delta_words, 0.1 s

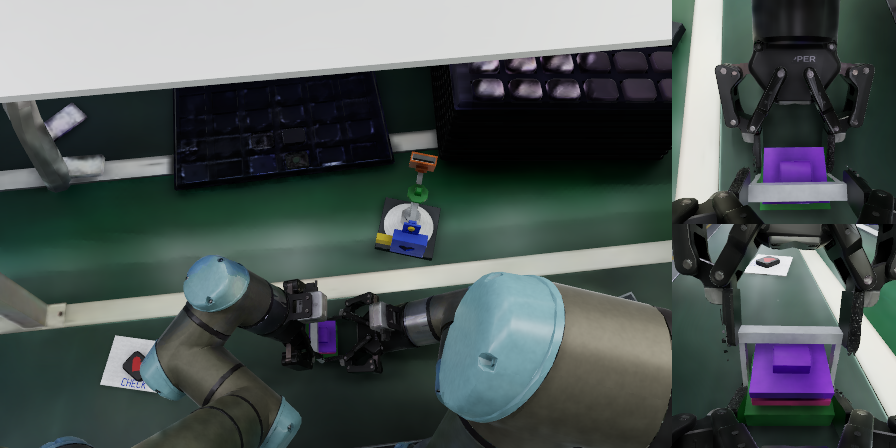R -7 1008 248, -81 59 -1, -2 -1 100, 67. L -33 961 247, 42 91 1, 2 0 -100, 76. Camera 1024, 0 90 43, 100 0 0

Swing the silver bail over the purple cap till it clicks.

R right 0 tipaway 0 close 9 L right 4 up 2 tipaway 0 close 9
